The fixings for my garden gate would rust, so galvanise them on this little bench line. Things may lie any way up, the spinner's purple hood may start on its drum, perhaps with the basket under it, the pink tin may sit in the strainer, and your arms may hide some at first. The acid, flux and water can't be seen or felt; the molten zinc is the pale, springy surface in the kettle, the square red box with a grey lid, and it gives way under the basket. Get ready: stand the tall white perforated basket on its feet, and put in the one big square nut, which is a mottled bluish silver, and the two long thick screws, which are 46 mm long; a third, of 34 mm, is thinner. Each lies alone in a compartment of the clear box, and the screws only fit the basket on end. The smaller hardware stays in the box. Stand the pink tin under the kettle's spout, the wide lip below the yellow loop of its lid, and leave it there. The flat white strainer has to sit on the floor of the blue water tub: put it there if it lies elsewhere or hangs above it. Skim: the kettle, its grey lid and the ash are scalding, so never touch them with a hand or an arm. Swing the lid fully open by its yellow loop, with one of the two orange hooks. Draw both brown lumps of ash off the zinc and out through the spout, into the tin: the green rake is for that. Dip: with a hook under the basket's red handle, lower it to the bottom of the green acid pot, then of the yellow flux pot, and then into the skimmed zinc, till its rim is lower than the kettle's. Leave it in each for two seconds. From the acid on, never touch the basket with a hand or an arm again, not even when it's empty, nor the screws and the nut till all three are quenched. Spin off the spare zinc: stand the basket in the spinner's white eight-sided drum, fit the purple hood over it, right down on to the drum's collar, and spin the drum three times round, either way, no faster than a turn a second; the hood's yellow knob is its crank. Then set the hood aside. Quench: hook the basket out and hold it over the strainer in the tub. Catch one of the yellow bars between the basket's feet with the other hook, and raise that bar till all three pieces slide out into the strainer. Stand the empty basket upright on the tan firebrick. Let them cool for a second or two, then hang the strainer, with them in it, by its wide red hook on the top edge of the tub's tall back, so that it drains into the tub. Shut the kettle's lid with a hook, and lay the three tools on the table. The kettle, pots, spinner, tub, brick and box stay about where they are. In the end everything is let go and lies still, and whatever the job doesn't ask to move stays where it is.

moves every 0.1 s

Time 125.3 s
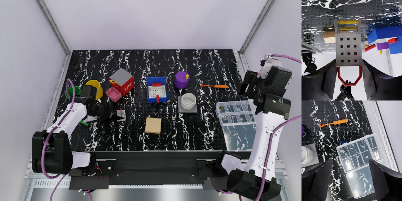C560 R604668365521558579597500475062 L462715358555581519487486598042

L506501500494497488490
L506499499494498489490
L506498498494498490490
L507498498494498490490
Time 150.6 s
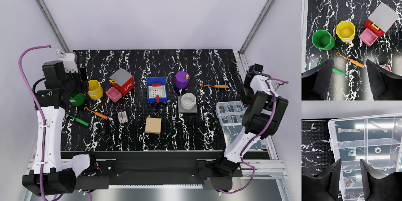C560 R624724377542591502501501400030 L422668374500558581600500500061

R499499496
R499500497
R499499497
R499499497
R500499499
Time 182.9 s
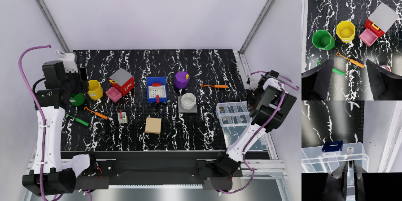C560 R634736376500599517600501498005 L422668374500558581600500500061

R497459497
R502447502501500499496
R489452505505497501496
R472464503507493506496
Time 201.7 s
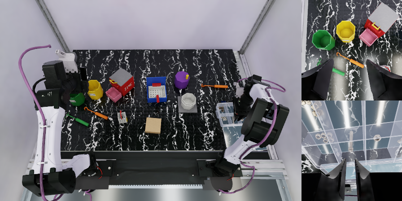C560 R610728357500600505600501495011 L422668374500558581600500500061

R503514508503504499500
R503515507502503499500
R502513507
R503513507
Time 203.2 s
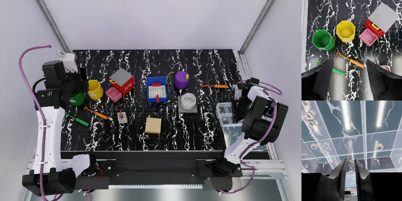C560 R611734358500600505600500494011 L422668374500558581600500500061

R501502505
R501501504
R501499503
R501499502
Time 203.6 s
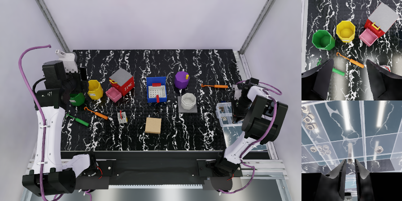C560 R611735358500600505600500494011 L422668374500558581600500500061

R500498502
R500498502
R500498501
R500498501
R501498501
R500498501
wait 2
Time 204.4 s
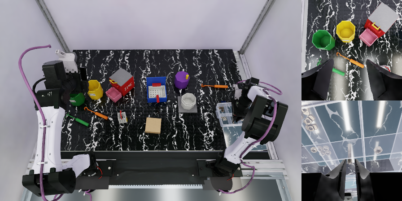C560 R611734359500600506600500493011 L422668374500558581600500500061

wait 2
R500503500
R500506500
R500506500
R500508500
R500510499
R500509498
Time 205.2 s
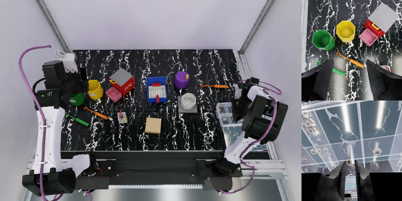C560 R611735360501600507600500493011 L422668374500558581600500500061

R499507497
R498506496
R498506495
R498506495
R498506495
R498506496
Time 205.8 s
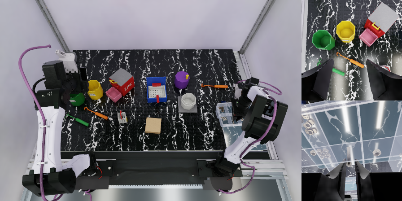C560 R611735360501600507600499493011 L422668374500558581600500500061

R498506496
R499504497
R499503498
hold
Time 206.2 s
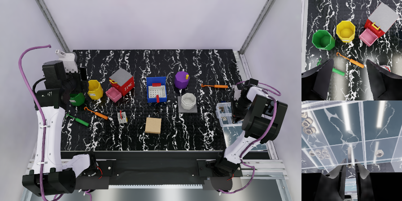C560 R611736359500600506600500493011 L422668374500558581600500500061

hold
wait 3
R500501500
R500501500500500500490
R500501500500500500490
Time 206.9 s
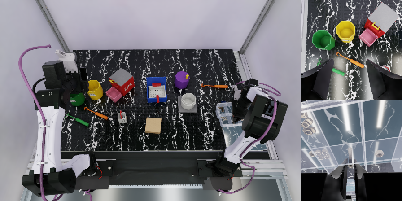C560 R611737359500600506600500493006 L422668374500558581600500500061

R500500500500500500495
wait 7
R499486496498500501496
R497471492497500501496
R495458494498500503496
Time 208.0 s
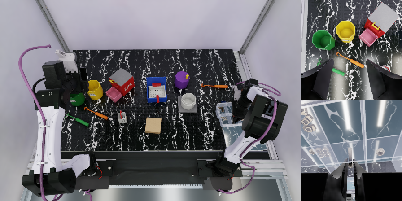C560 R610735358499600504600501493005 L422668374500558581600500500061

R494447499501499503496
R482448506507495506496
R467455507511490509496
R464468504510490511496
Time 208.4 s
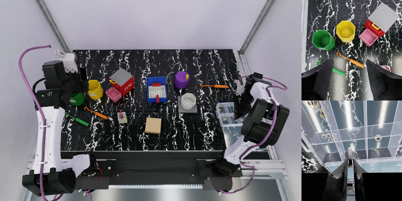C560 R608724359496600508600504496005 L422668374500558581600500500061

R456474502510487513496
R452479500510486515496
R457483498509487514496
R452483499511486514496
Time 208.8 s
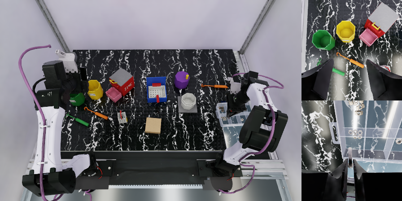C560 R597720360485598515599514507005 L422668374500558581600500500061

R450482502513485515496
R456484503512487513496
R454483506514485514496
R453482508516485514496
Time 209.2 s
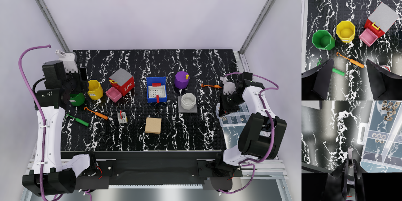C560 R585717359473594520595524519005 L422668374500558581600500500061

R458485507514487513496
R454483508516486514496
R453482510517485515496
R459484509515487513496
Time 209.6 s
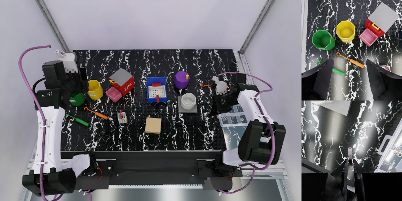C560 R574716360461589525589530533005 L422668374500558581600500500061

R455482509516486514496
R452481510517487515496
R457482509515488514496
R453480508515487516496
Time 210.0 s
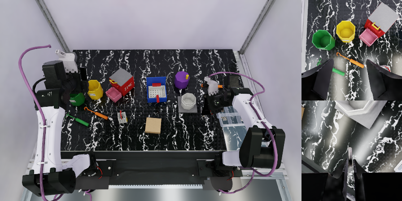C560 R563714360450582528582534547005 L422668374500558581600500500061

R451479510516487517496
R456481508514488515496
R452479506515487516496
R450477508517487517496
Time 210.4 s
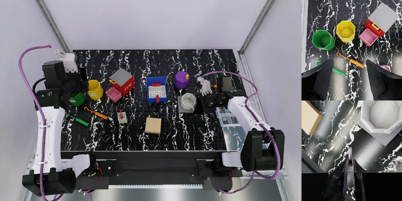C560 R552713361439574529572537558005 L422668374500558581600500500061

R455478507515488516496
R452477507516487517496
R450475509517486518496
R455476507515487516496
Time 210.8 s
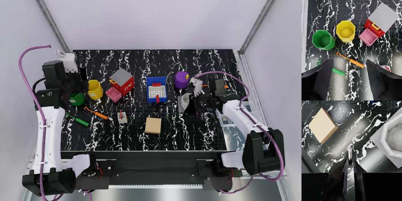C560 R541712362429564528561537570005 L422668374500558581600500500061

R451476506516486517496
R450476507516485518496
R456479505514487516496
R453479503514485517496
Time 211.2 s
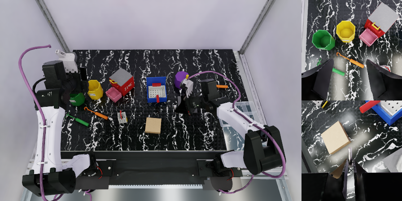C560 R529710363419553526549536580005 L422668374500558581600500500061

R451478503515485518496
R456478502514486516496
R453478501515485517496
R452476501516484518496
